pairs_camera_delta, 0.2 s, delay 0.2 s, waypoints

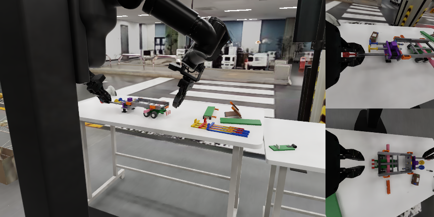R 76 -21 1284, -36 82 45, 50 -23 83, 19. L -347 -47 1482, 49 67 56, -40 74 -53, 11. Camera 412, 0 -96 -27

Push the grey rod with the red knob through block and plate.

R: position x=+0 y=+0 z=+0 rotation rx=+0.0 ry=+0.5 rz=-0.3 grip=+1 | L: position x=+11 y=+3 z=-7 rotation rx=-0.3 ry=+0.3 rz=-0.3 grip=-11
